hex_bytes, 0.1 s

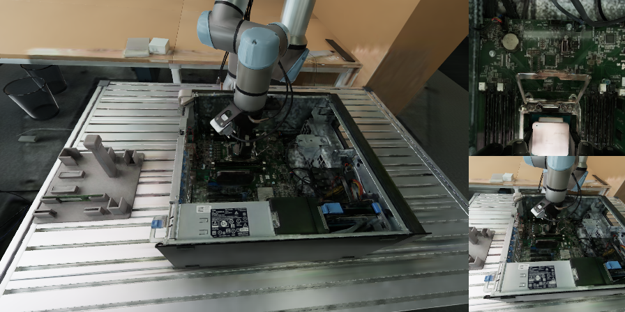R 60 474 416, -1 100 0, 7 0 -100, 45. Camera 511, 6 77 63, 100 -8 0

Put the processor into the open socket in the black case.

8008008008078007F656E
